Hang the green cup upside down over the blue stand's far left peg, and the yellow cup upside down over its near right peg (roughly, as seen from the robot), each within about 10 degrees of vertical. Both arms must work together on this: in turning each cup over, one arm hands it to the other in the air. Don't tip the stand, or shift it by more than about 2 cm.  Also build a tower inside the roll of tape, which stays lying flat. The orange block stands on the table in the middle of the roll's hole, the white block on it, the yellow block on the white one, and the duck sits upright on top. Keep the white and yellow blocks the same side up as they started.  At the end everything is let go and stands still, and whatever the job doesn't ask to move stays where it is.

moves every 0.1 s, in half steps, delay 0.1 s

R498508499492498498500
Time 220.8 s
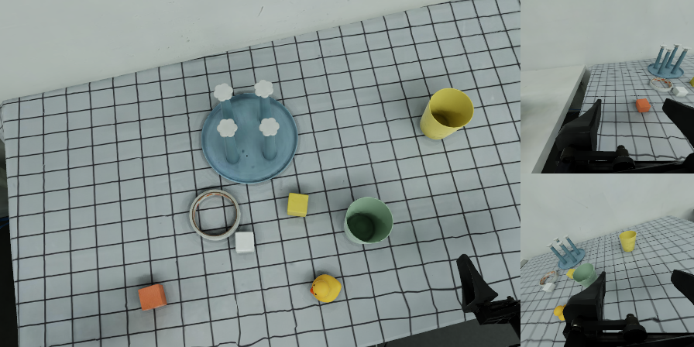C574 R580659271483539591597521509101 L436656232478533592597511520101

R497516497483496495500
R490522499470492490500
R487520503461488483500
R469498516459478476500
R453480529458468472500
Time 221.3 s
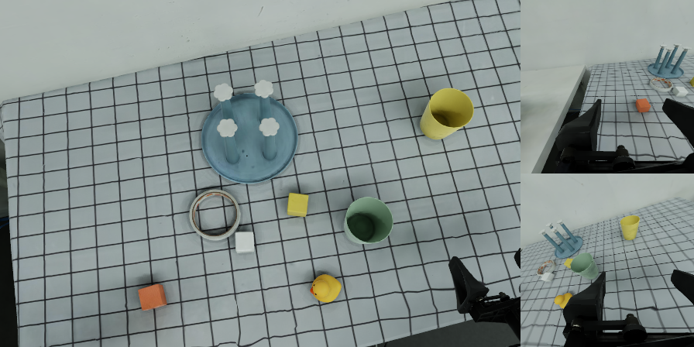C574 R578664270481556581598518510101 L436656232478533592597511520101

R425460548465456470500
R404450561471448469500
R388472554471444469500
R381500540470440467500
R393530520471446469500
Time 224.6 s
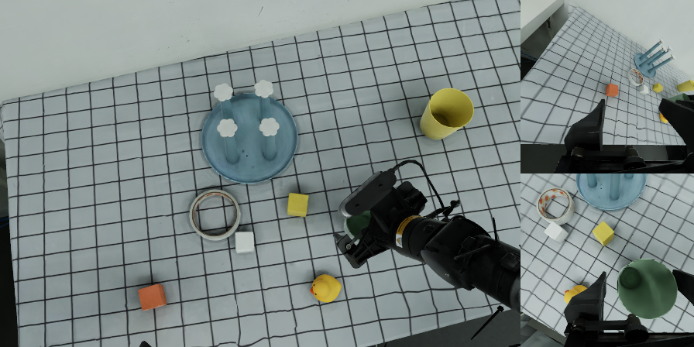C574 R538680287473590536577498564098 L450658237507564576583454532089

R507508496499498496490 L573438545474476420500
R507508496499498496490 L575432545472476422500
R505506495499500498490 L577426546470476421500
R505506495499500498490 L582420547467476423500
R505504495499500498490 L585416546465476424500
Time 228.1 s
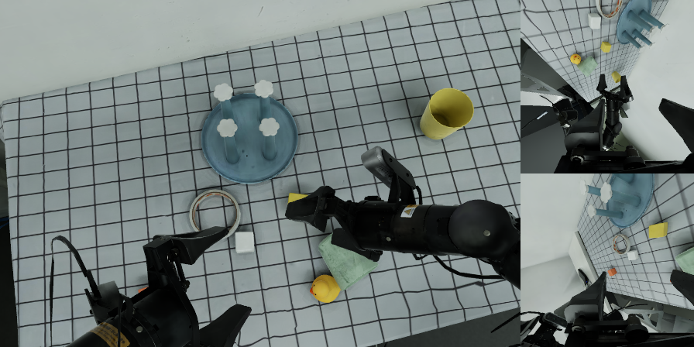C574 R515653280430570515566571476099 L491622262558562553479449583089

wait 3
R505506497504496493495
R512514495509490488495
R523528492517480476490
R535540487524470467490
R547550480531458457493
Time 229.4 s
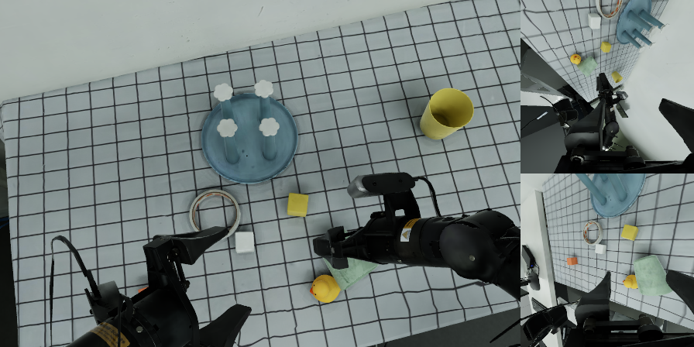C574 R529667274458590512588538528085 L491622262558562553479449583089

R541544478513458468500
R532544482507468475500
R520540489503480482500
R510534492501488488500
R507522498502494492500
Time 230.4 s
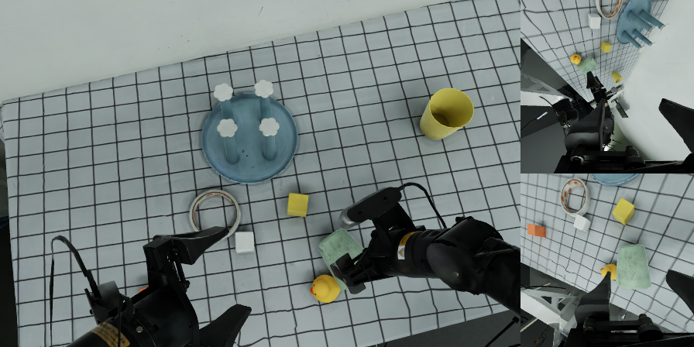C574 R534675271470595510585522548085 L491622262558562553479449583089

R504508499
R502504501
hold
hold
hold
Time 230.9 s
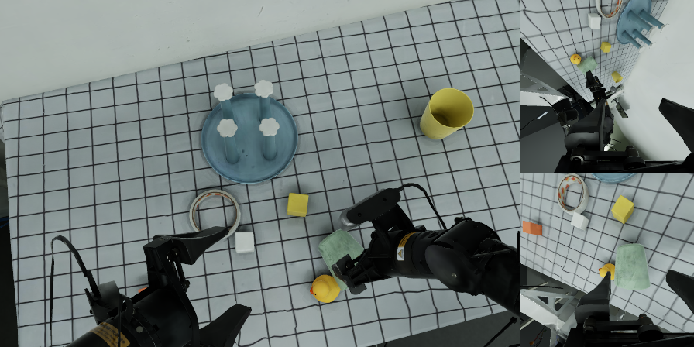C574 R535676271471595510585520549085 L491622262558562553479449583089

hold
R493518502 L501502498505506505500
R487538503 L499504496508512508500
R480556505499498502500 L500510492518524517500
R478564504 L502514486523534523500
R478554504 L503516480529546529500
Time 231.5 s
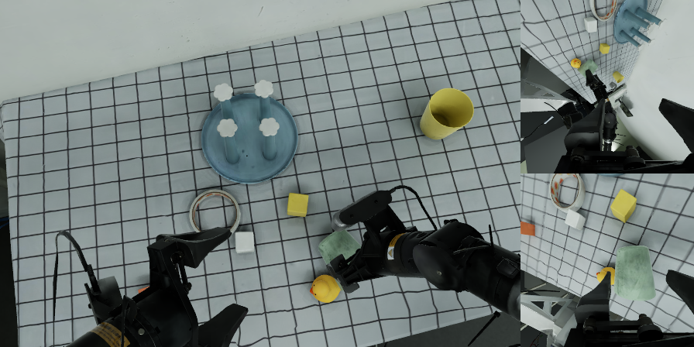C574 R533684272472596509585520550085 L490623262559562551492441580089

R482542503 L502516476535554532500
R487526501 L504516472539558533500
R492516500 L505516472540560534500
R496508499500500500495 L509516475538554529500
R498506499500500500495 L510516480535548524500
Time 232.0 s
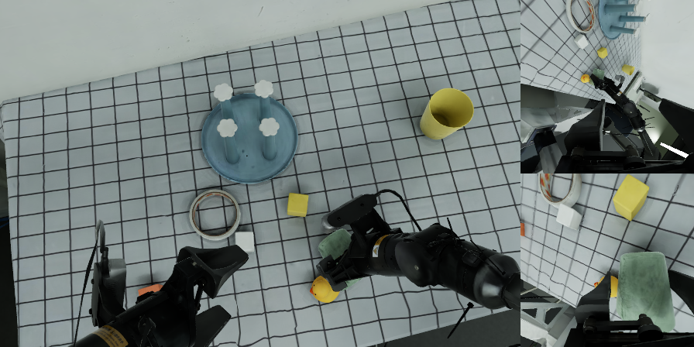C574 R530690272471595510584520550084 L490627259562564545531427561089

R499502498500500500490 L514516485526538518500
R499502498499500502490 L519516491519530514500
R501500498499500502490 L519514497512518508500
R501500498500500500490 L518512501505510504500
R500500500500500500490 L514508502
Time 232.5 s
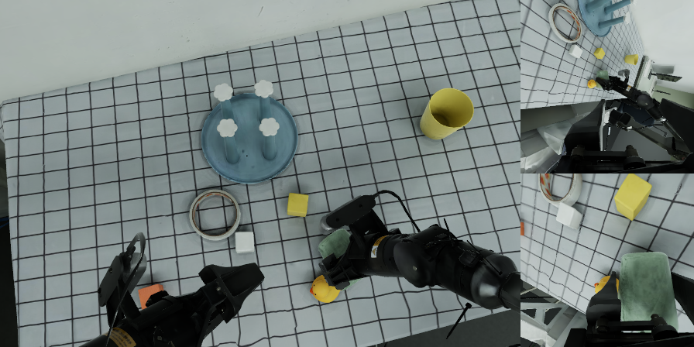C574 R530690272471595510584521550068 L492630257564565541551424540089

R500500500500502500490 L510504501
R500500500500500500495 L509502498
R500500500500500500495 L509502498
R501484498500500500495 L507502498
R501468498499500502505 L507502498
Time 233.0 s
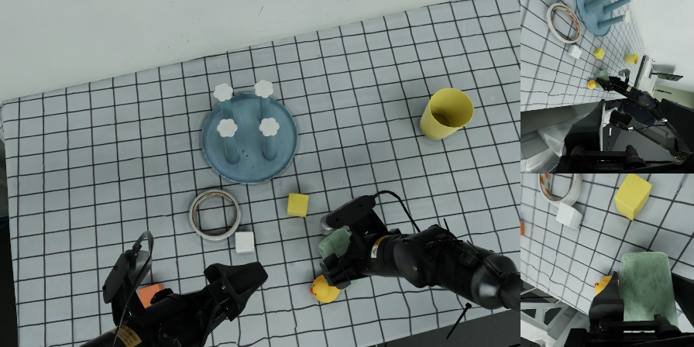C574 R530690272471595510584520550066 L493631257564565541552424539089

R497436487500492506500 L507502498
R491410479506484510500 L504500499
R482392460513470522500
R474386445519460530500
R457386445523450535500
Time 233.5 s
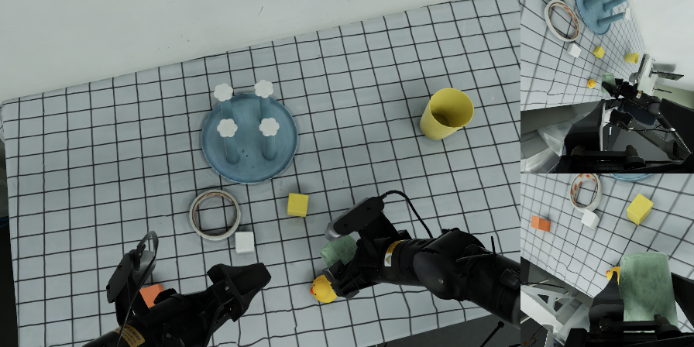C574 R528674267460591511575525561066 L493631257565565540552424539089

R446390446523448537500
R428390460523446537500
R412384472525446538500
R411390484524452534500
R416402487521458529500
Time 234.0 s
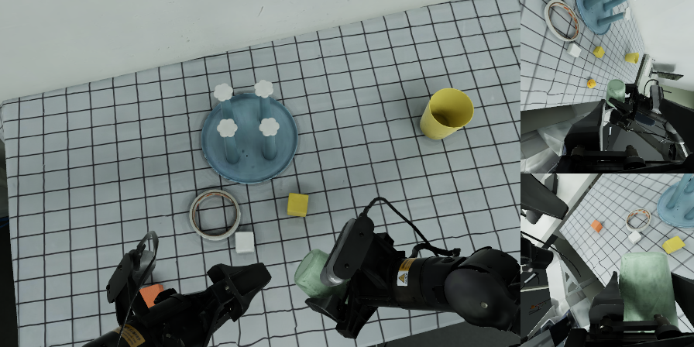C574 R516655260438578507546529584066 L493631257565565540552424539089

R434428490515468521500
R448448492510474515500
R465466492506482510500
R475474493504488507500
R485482494501492504500
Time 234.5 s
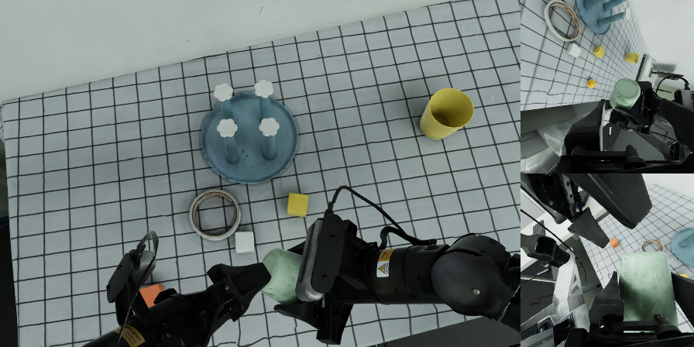C574 R504644260428570502526524593066 L493631257565565540552424539089

R491486495501494504500
R493488494
R495490496
R495490496
R495492496
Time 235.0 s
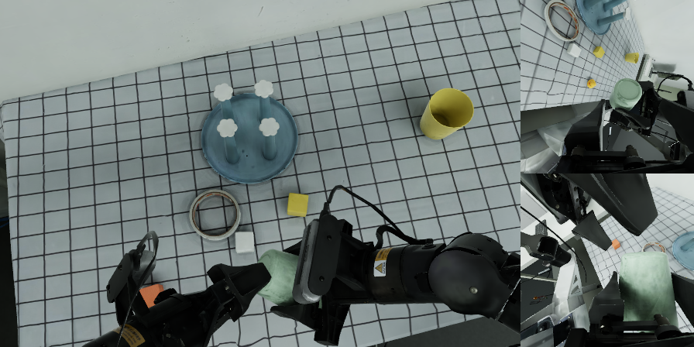C574 R503643259427569501524524594066 L493631257565565540552424539089

R497492497
R497494497
hold
hold
hold
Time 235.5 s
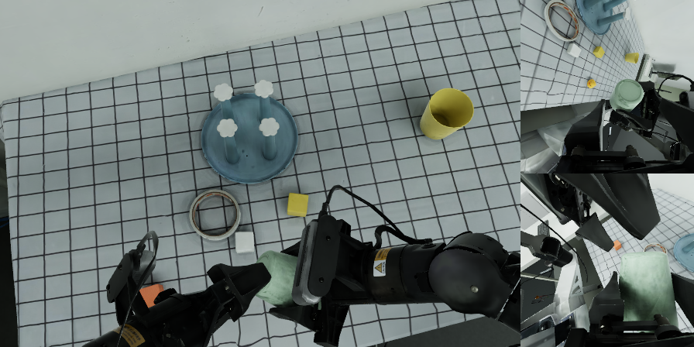C574 R503642259427568500523524594066 L493631257565565540552424539089

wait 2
L511510507
L523520515
L533530522502500499500
L536534527
L531534523
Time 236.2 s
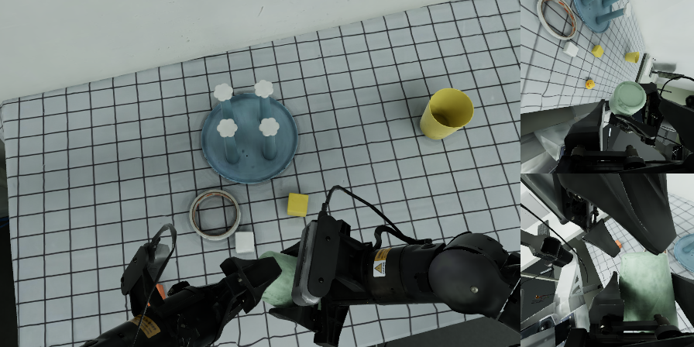C574 R503642259427568500523524594066 L497634259565564540551424539089

L524530517
L516520509
L511514505
L506510502502500501495
L502510501502500501495
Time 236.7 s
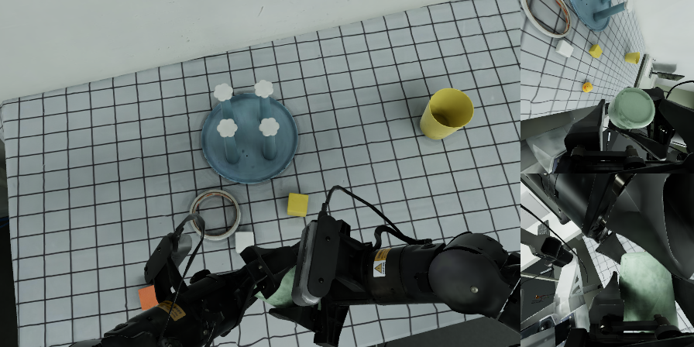C574 R503642259427568500523524594066 L501638262566564541551423539088

L502508499501500502490
L501508498501502502490
L501508498499502502490
L499508498499502502490
L499506498499500502490
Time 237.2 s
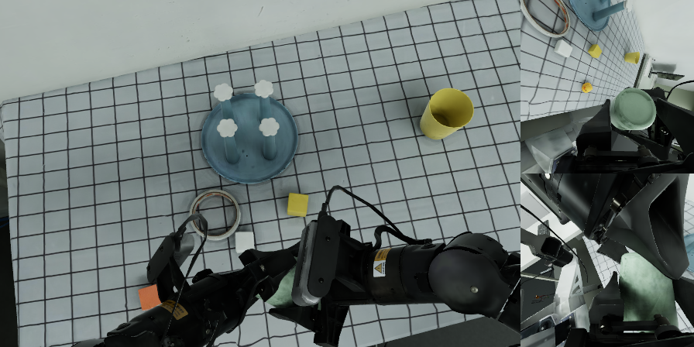C574 R503642259427568500523524594066 L502638263566563541551423538071

L499504498499500502490
L500502500500500500490
L500500500502500501490
R502500501500500500534 L500498500502500501490
R502500501500500500534 L500498500502500501495
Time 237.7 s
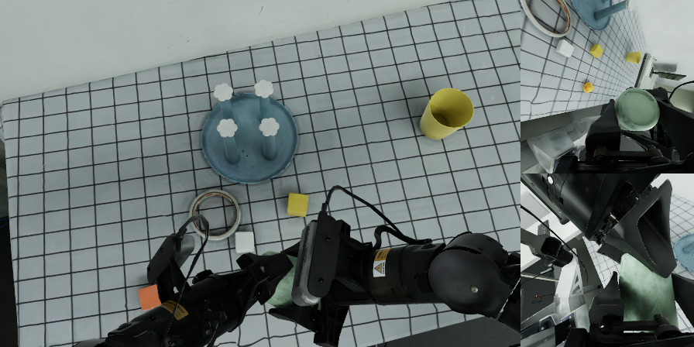C574 R503642259427568500523524594072 L502639262565564540551423539061

R502500501500500500522 L500498500500500500495
R502500501500500500505 L500498500500500500495
R513488506498502499500 L485490502503502505505
R526478509 L469480506504504509500
R550472537499514496500 L453480537510510525500
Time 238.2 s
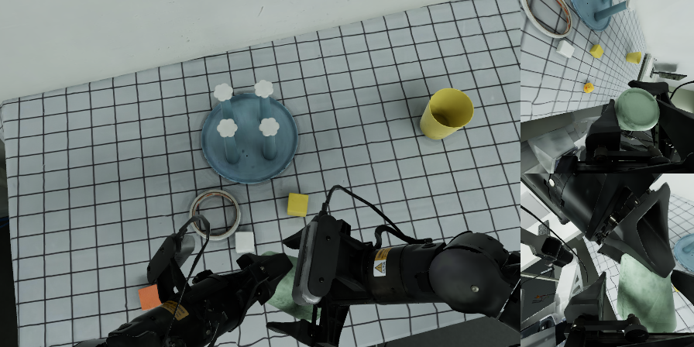C574 R504641259427568500523525594099 L500639262565565540553424538061

R570474563502522492500 L443484565516514540500
R584494596501538488500 L439496601523522554500
R590512618502546484500 L438510626524528565500
R594530627501554482500 L442512642527532568500
R595540630501556482500 L447508649527534568500
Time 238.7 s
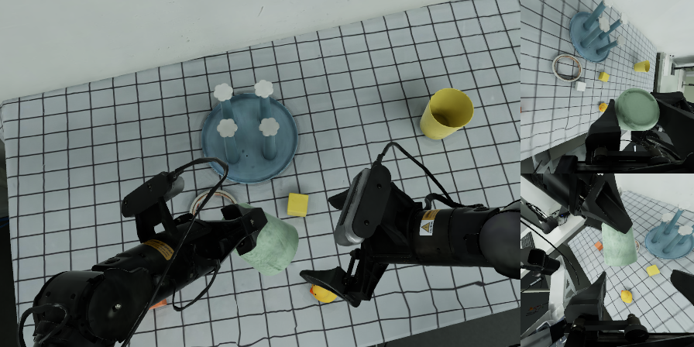C574 R517639275432572515544524586099 L491638280549577542578440519061

R599550631501556480500 L451502655530534564500
R601556631501558480500 L457496656531532560500
R609556623501558480500 L463490656535528555500
R615556619501556480500 L469486657538524552500
R623554610503556480500 L478486641538518542500
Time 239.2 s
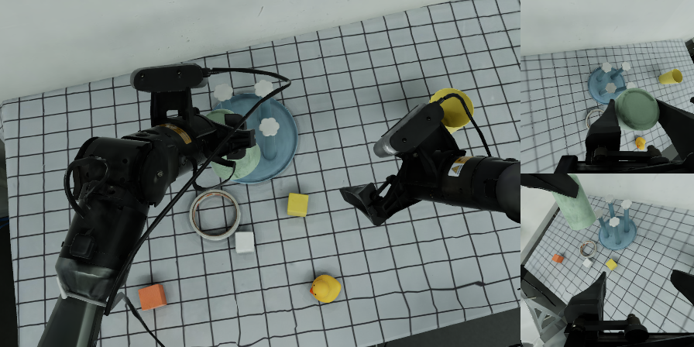C574 R537649300453581536577517562099 L484638314526582551597477488061

R627554605504554478500 L487488625537514533500
R634552595504554478500 L494498592532510521500
R640552588504552478500 L497502572529506514500
R629546575503546480500 L498502545521502508500
R615542565503540482500 L499498527514500502500
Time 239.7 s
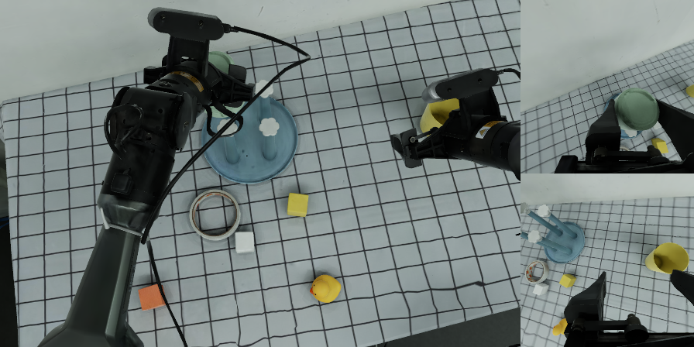C574 R563661319481586547596506528099 L482641335517574565597498477061

R588534549504530486500 L499494512508500500500
R568528539505522489500 L498492508
R543520531504512493500 L499490504
R527512524505506495500 L499490504
R514506516505502497500 L497490503
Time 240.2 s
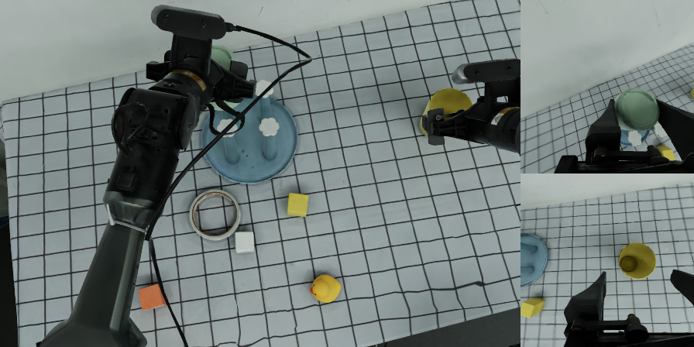C574 R578668327496587549599499511099 L482641337517572568597500476061

R509502511 L497490503
R508500508 L499492504
R508500508 L497492503
R509500507 L498492501
R506500508 L498494501
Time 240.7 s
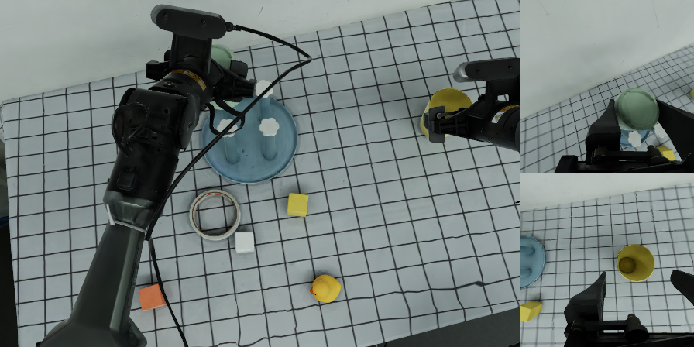C574 R579668328497587550600498510099 L482641338517571568597500476061

R507500506 L498494501
R503500503 L498496501
hold
hold
hold
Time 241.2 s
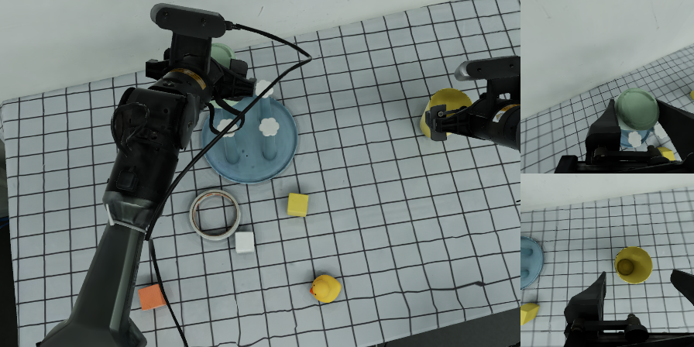C574 R579668328497586551599497510099 L482641338517571569597500476061

hold
R500518508 L499514502
R501536519 L499528502
R500552529 L501554502
R499558535 L501574502
R497548534 L501584502
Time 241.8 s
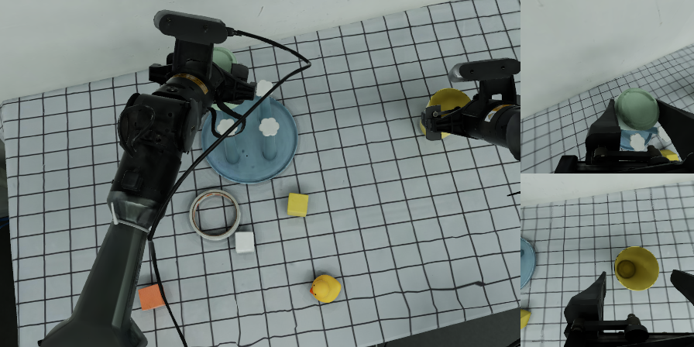C574 R580676332498587550599497510099 L482647338517571569597500476061

R496536530 L501588502
R497520520 L502582501
R496510514 L502578501
R496502507 L500560500
R496498505 L501544498
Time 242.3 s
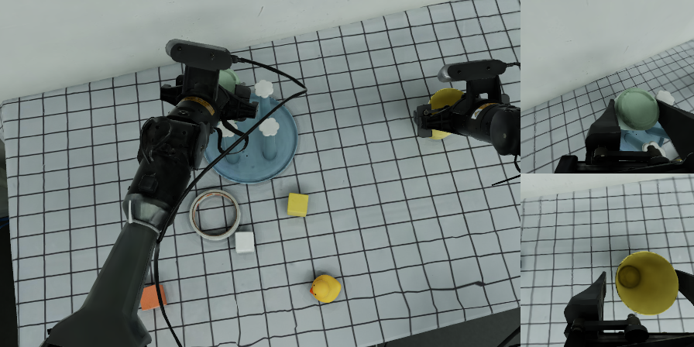C574 R579682335498586550599497510099 L482660339517570569597500476061

R496496505 L501530498
R497496503 L501522498
R497496503 L501520498
L499518496
L499518496
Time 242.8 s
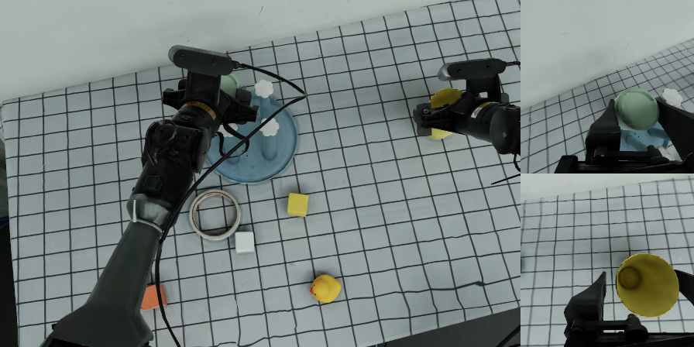C574 R579682336498586551599497510099 L482663339517570570597500476061

L499518496
L499518496
L501516496
L501510498
L501504498
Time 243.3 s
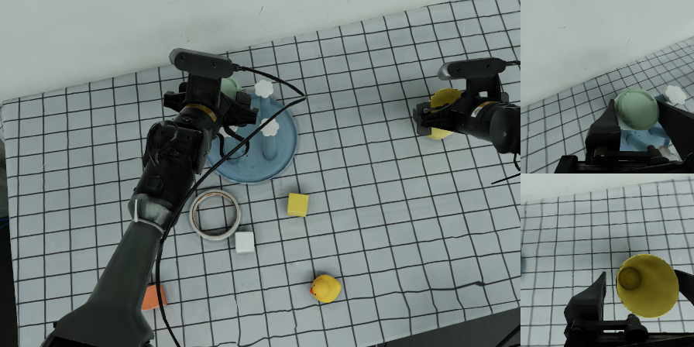C574 R579681336498586551599497510099 L482665339517571569597500476061

hold
hold
R500502500500502500495 L500500500502500501515
R500502500500502500495 L500502500502500501515
R500502500500502500490 L502502501502500501509
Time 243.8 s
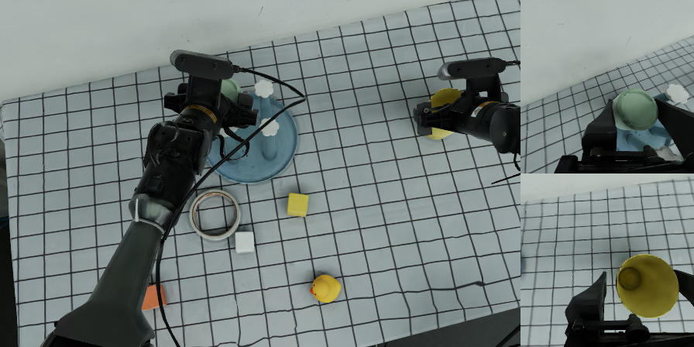C574 R579681336498586551600497510097 L482665338517571569597500476070

R500502500501500498490
R500502500501500498490 L499484487498498499500
R500502500500500500490 L498472477497498497500
R500502500500500500490 L494450446489492487513
R500500500500500500490 L491432421485486477513
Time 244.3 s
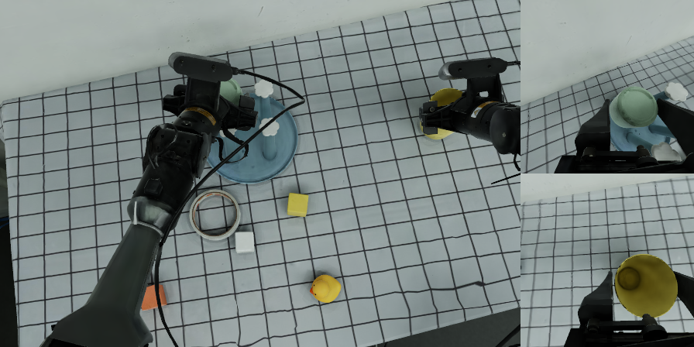C574 R580682336498586551600497509079 L481664337516571569597500477078

R500500500500500500490 L488424391478474461507
R498500499500500500490 L485426374471464446500
R492484498499500502490 L488434368469456440500
R486468496500502506495 L490440371467454437500
R459446489501508519495 L494444378469452438500
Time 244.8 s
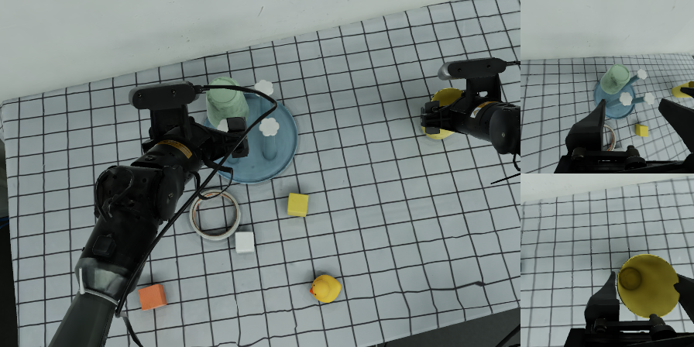C574 R579681336498586551600497509072 L480649314524575562595470500088

R436426483502514532495 L497446381469454438500
R404416472499518548505 L501444384470454436500
R386414462499522558500 L502444387470454436500
R373418449492524566500 L505442389472454436500
R371422440487524569500 L509440392472454436500
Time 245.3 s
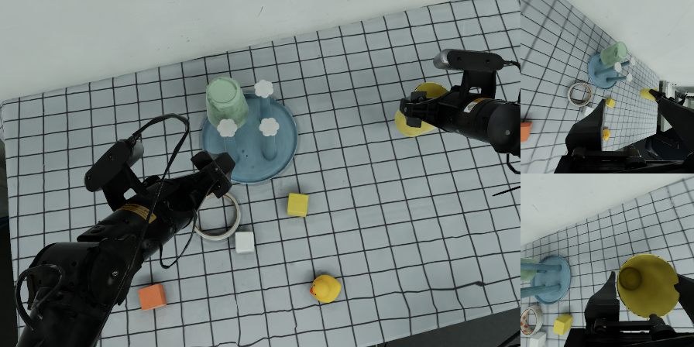C574 R560666331479582553596527497072 L480636289537573558565435540088

R375428426479522571500 L512436395472454434500
R379432421475520570500 L515434398472456434500
R383430412471516569500 L521432402473458432500
R387428407467514568500 L524430405473460432500
R393426400461512566500 L529440419476466437500
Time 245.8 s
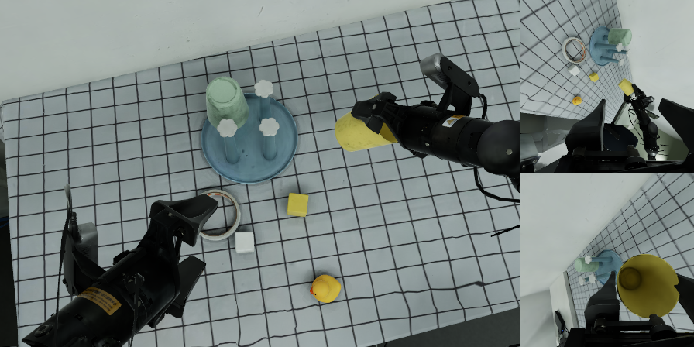C574 R538653319452574547576562479072 L482622271547564561520425563088

R398426395457508565500 L531448432476470444500
R405424387452504562500 L537472456481480455500
R412422383448502560500 L540488476484486467500
R420420374445498556500 L533500493491494481500
R427418372442496553500 L525502501497498489500
